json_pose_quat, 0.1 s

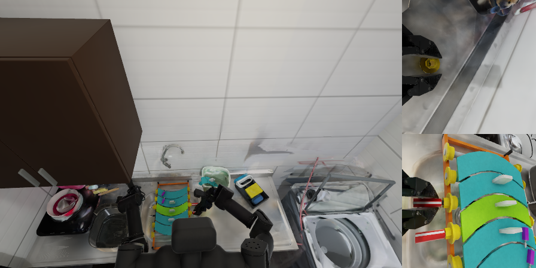R 389 -16 42, -21 54 -82, 98 7 -21, 16. L 569 474 36, 53 42 -73, 62 -79 0, 30. Camera -107 -14 1352, 70 -3 -72, -1 -100 3
{"right": {"position": [0.389, -0.016, 0.042], "rotation": [0.278, -0.670, -0.678, -0.122], "gripper": 0.016}, "left": {"position": [0.569, 0.474, 0.036], "rotation": [0.119, -0.880, -0.304, -0.345], "gripper": 0.030}}

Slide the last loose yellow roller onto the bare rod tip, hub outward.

{"right": {"rotation": [0.277, -0.670, -0.678, -0.122], "gripper": 0.000}, "left": {"rotation": [0.119, -0.880, -0.304, -0.344], "gripper": 0.000}}
